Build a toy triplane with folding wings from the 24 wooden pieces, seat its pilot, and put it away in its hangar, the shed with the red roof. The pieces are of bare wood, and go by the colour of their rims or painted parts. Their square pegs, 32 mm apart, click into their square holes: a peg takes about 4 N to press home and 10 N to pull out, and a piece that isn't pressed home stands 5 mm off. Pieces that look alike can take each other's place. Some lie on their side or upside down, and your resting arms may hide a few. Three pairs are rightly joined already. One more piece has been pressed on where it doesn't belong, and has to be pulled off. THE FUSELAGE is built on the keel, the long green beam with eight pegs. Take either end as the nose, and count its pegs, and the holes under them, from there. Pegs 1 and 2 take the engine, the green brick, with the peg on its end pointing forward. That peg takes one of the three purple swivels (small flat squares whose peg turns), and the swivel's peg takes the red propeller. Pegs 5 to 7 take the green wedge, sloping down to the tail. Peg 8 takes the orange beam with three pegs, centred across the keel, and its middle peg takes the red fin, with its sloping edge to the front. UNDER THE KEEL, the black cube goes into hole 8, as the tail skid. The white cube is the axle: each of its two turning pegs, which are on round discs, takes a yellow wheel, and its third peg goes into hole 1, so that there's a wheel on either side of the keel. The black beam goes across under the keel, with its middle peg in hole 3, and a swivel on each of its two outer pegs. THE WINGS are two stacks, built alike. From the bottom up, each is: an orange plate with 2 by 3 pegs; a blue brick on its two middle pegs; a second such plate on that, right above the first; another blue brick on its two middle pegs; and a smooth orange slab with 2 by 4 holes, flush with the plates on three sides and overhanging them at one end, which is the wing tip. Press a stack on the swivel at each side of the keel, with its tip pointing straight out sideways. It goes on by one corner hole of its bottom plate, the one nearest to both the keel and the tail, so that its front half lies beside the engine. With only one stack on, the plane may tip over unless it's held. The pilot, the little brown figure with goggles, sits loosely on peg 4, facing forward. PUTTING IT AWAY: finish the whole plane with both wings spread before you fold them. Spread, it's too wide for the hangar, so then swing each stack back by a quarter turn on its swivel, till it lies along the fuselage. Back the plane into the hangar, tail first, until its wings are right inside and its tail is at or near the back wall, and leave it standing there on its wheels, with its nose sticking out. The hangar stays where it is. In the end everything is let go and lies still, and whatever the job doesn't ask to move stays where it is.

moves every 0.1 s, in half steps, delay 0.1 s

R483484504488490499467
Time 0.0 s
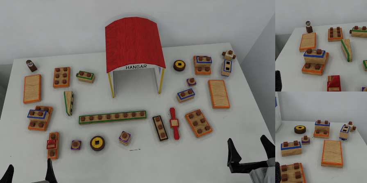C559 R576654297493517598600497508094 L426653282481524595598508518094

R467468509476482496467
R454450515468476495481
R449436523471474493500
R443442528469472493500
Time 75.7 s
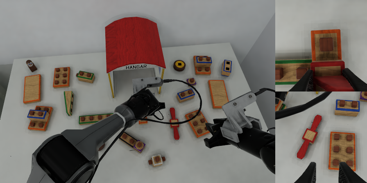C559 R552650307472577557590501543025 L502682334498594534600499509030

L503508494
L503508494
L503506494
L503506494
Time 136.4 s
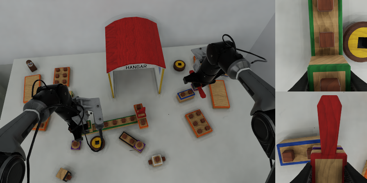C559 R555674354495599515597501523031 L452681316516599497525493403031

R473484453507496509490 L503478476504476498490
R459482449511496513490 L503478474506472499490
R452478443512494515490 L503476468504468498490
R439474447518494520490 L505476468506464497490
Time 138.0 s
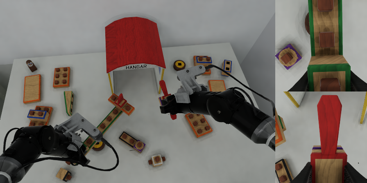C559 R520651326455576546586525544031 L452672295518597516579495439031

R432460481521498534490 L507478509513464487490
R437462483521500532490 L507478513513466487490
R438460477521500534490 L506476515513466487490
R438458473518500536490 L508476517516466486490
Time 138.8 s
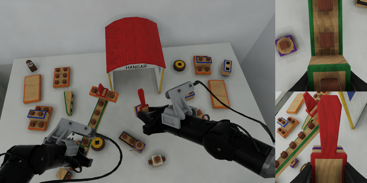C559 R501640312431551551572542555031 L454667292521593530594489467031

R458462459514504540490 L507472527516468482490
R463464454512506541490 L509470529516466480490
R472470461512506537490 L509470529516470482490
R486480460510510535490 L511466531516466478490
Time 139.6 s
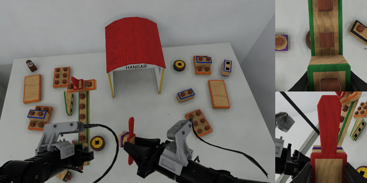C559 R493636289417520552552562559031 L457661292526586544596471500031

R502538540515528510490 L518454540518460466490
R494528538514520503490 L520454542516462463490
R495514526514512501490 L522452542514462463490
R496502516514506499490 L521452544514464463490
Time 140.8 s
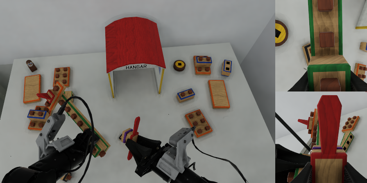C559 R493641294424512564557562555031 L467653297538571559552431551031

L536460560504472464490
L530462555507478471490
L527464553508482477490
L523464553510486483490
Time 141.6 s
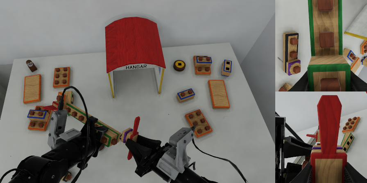C559 R493641294424512564557561555031 L474652303542569559524429566031

L517464546513490487490
L514464542515494492490
L510464539517496494490
L510464539517496496490
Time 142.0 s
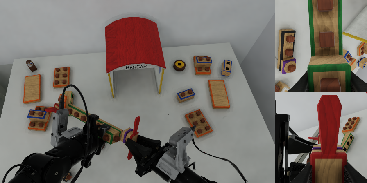C559 R493641294424512564557561555031 L475652304543569559519430568031

L508466539518496498490
L508466537518498498490
L507470531516498498490
L504478521512500497490
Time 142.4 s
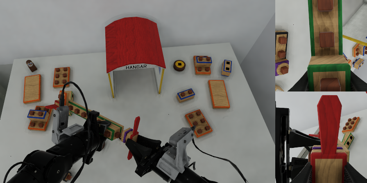C559 R493641294424512564557561555031 L476650307542566562518427566031

L503488512506500499490
L499494506
L498498502
L498498502
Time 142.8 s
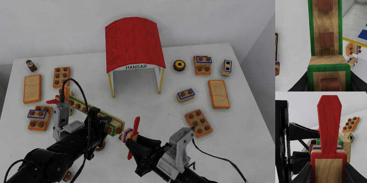C559 R493641294424512564557561555031 L477648309543564564518425563031

hold
hold
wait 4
R498504502500500502490
R498508504
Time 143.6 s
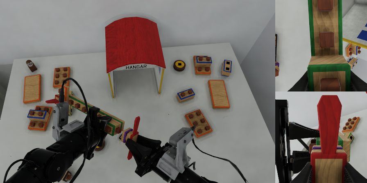C559 R493641294424512564557561555031 L477648309543564564518425563031

R493508507
R489504509
R485502510
R487496507
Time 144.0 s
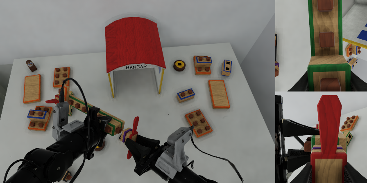C559 R493644295425513564557561555031 L477648309543564564518425563031

R490488503499500506490
R494484501499500508490
R494484503499500506490
R496484504
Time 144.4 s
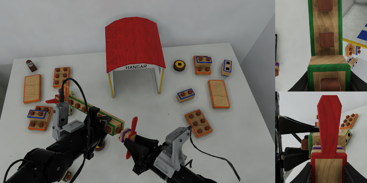C559 R492645295424514564557561555031 L477648309543564564518425563031

R496486502
R496490500
R498492500
R498494500
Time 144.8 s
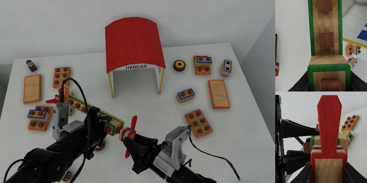C559 R492644296424513564557561555031 L477648309543564564518425563031

R498496500
hold
hold
hold
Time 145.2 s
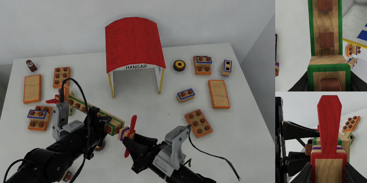C559 R491643296424512564556562555031 L477648309543564564518425563031

hold
R498500502
R493500505
R493500505
R493502505
R494508503
R494510503
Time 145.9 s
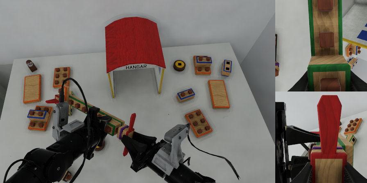C559 R490642296424510564555562555031 L477648309543564564518425563031

R493512505500498498490
R493512505
R494510503
R496508502
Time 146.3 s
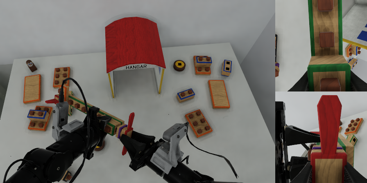C559 R490642297424510564555562556031 L476648309543564564517425563031

R498508502
R498508500
R498508502
R498508500
R498508500
R498506500
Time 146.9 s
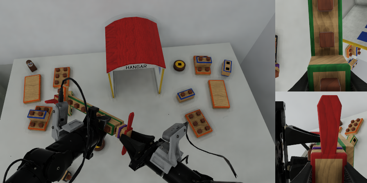C559 R489642297424510564555562556031 L476648309542564564517425563031

R498506500 L504500498
R500506500 L502498498
R500514498498500496490 L504494500502500498490
R500522496 L504490502
R501526494497500494490 L504488502504498496490
R501530492495500493490 L504486502505498494490
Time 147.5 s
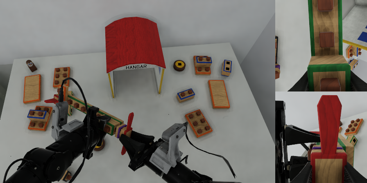C559 R489642297424510564555562556031 L476648309542564564518425563031

R503528492495498493490 L506486503503498494490
R503530492495498493490 L506486503505498494490
R505530492495498493490 L506486503503498494490
R503530492495498491490 L506486503503498494490
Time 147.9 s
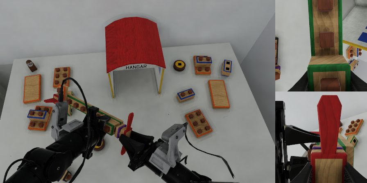C559 R489643297424509564555562556031 L476648309542564564519425563031

R505530492495498491490 L506486503503498494490
R505524494497498492490 L506490501
R504518496497500494490 L506494499500500496490
R504512496 L506498497
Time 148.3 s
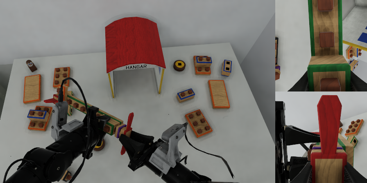C559 R489643297424509564555563556031 L476648309542564564518425563031

R502510496498500496490 L506500497
R502510496 L506498497
R502510496 L506498497
R502510496 L504498496
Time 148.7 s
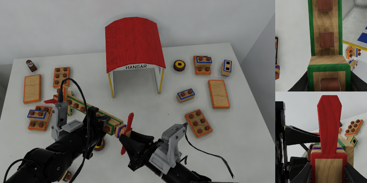C559 R489643297424509565555562556031 L476649309542564565517425563031

R502510496 L504498496
R502510496 L504498496
R502510496 L504498496
R502510496 L504498496
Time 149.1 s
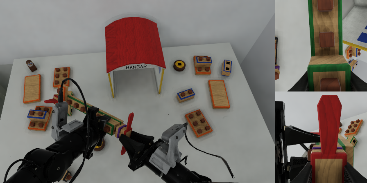C559 R489643297424509565555562556031 L476649309542564565518424563031

R502510498 L504498496
R503518494496498496490 L506494499
R503526492495498493490 L506490501
R503530490495498491490 L506488501502498496490
R503536488495498491490 L506486503
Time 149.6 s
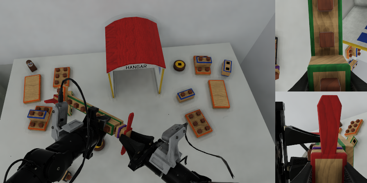C559 R489643297424509565555562556031 L476649309542564565518424563031

R503534490495498491490 L506486503
R505534490495498491490 L506486503
R505534490495498491490 L506484503505500494490
R505534490495498491490 L506484503505500494490
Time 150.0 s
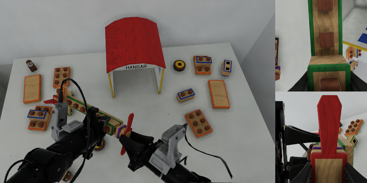C559 R489643297424508565555563556031 L476649309541564565518425563031

R505532490495498489490 L506484503
R503526492495498491490 L506488501502500496490
R503520494497498492490 L504492498
R502516496497498494490 L504496496500500498490
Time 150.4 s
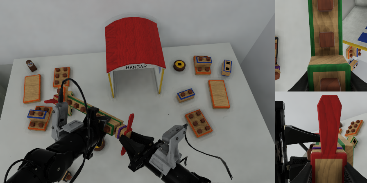C559 R489643297424508565555563556031 L476649309542564565518424563031

R502514496497498494490 L504498496
R503514494497498494490 L504496496
R503514494497498494490 L504496496
R503514494497498494490 L504496496
R503514494497498494490 L504496496
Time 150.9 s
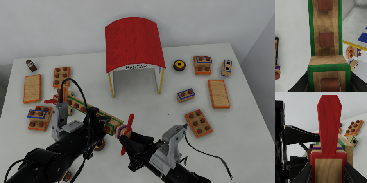C559 R489643297424508565555562556031 L476649309542564565518425563031

R503514494497498494490 L504496496
R503514494496498496490 L504496496
R503514494496498496490 L504496496
R503514494496498496490 L504496496
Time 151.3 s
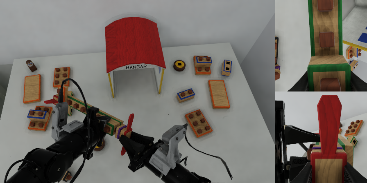C559 R489643297424508565555562556031 L476649309542564565518425563031

R518502486498500498490 L504496496
R535492477500500500490 L504496496
R532494479 L504496498
R524496486 L496498504
